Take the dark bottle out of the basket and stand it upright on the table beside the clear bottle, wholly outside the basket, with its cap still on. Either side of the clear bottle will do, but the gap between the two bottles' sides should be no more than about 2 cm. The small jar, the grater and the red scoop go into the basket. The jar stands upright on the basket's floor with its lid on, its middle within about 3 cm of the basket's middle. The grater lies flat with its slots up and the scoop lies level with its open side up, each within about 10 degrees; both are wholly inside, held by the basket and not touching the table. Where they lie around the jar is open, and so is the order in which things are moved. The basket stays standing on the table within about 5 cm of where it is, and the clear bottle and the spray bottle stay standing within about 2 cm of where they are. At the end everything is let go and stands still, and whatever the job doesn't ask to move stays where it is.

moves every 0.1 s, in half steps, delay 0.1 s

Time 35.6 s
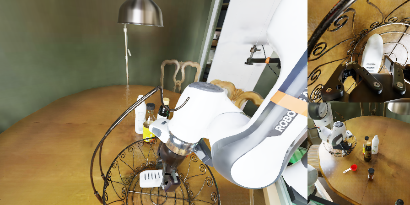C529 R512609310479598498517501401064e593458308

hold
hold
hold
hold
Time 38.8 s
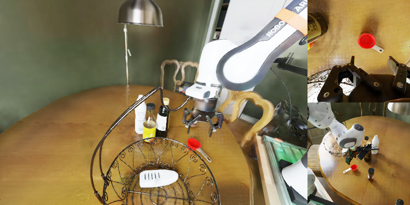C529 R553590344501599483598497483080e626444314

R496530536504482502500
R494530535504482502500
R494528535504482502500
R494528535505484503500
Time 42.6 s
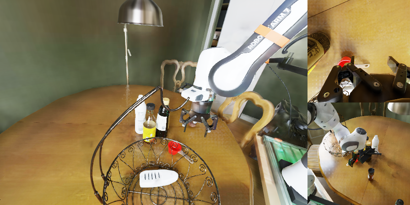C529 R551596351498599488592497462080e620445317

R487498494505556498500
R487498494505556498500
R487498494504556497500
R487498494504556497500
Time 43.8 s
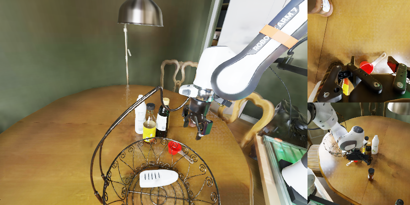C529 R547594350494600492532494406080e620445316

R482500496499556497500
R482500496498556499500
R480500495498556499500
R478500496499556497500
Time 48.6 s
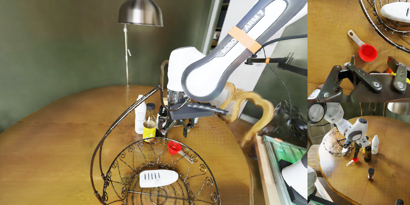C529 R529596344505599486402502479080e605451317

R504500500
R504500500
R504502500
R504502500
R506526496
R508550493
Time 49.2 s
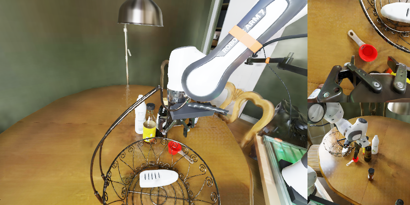C529 R529596344506599486402503479080e605451317

R504572491
R498588490
R491586491
R487576494
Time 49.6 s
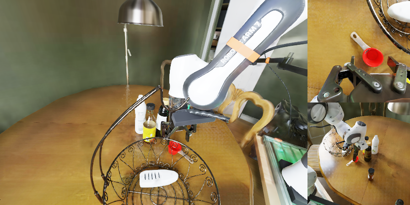C529 R532603342508599486402505479080e602453317

R485554499
R481534502499498506500
R480520506499498506489
R478514505498498508489
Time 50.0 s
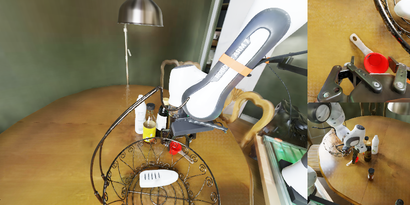C529 R533609341509599487402506480078e597456318

R478514505498498508491
R478514505498498508500
R482514505499498506500
R488514506
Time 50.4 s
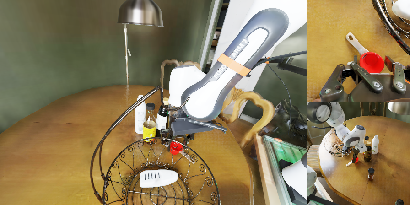C529 R532609341506599486402503480069e597456318

R492510503
R495506502
hold
hold
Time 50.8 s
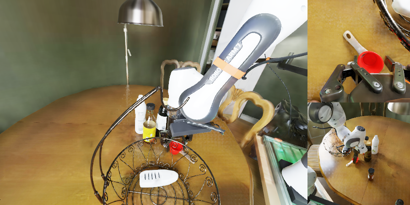C529 R531611342505599486402502479069e595457319

R500496500500500500460
R503496499500500500460
R503496499500500500460
R505492498501500498460
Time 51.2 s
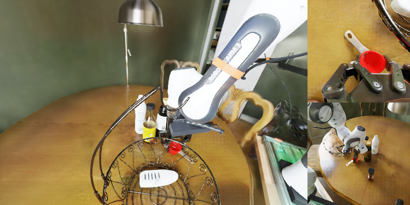C529 R530611342505599486402502479059e595457319

R505492498501500498460
R505492498501500498460
R505492498
R505492498
R505492498
R505492498
R505470498
R507450499
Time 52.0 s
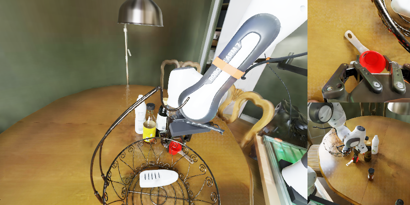C529 R530611342505599486402502479059e596457318

R507436499
R510426498
R514446498
R517466497
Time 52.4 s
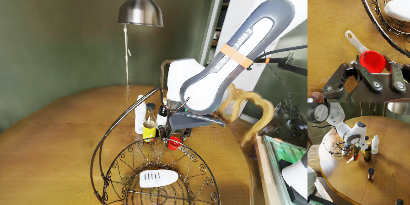C529 R529603342504599487402501478059e600454317

R520488496
R520500496
R518504495
R515502496
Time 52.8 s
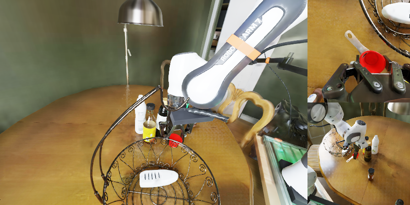C529 R529600342504599486402501478059e603452317

R512500497
R507498499
R504496500
R502496501
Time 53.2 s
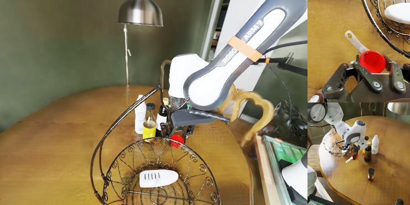C529 R531601342506599487402503479059e603452317

hold
hold
hold
hold
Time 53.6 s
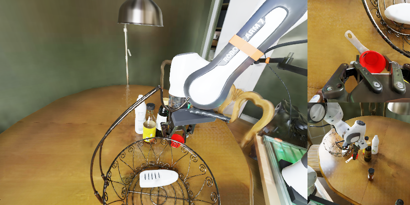C529 R531600342506599487402503479059e604452316

hold
R500476504500502500490
R501450512497504501490
R502424514497508501490
R502406514497512501490
R503398508496516500490
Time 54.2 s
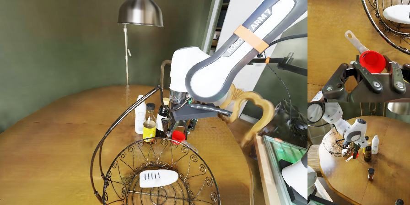C529 R532594343506599486402503481059e608450316

R504398500495520502490
R506404487493528501490
R509408478493532501490
R514420462490540502490
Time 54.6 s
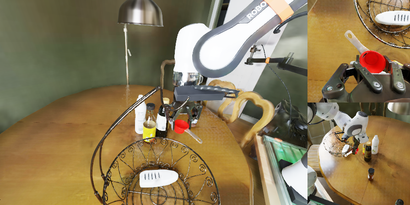C529 R533578342504598482400503495059e620445314

R517430451488544501490
R516446434488548503490
R513458422485552504490
R508476409486552506490
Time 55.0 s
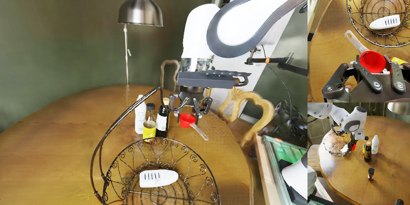C529 R535569336500597477402504518059e631443312

R507488403488554507490
R499506404491552509490
R493518408493554510490
R487536416497550510490
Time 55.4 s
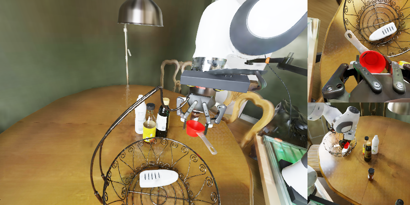C529 R538568321493596472409505542059e638442309

R484546423501548507490
R477558433502544505490
R471564440503542504490
R465572448505542503490
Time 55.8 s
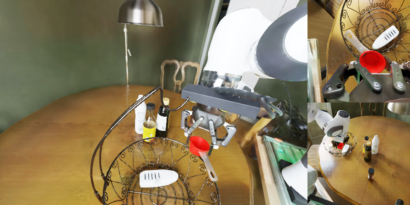C529 R537575309486596475420504560059e638442307

R460582454506540501490
R456588457505542498490
R455592460505544498490
R451594463505548498490
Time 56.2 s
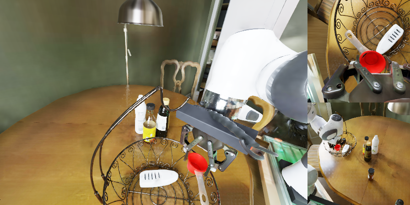C529 R535585302484597481433503574059e628443305

R450590465503550499490
R453568473502538501490
R451562477500538500490
R451554481501540503490
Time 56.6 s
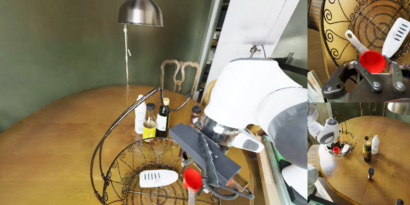C529 R533595298483598486450503587059e617446304

R454546485501536503490
R459544485501534503490
R460540490501532503490
R461538493503530504490
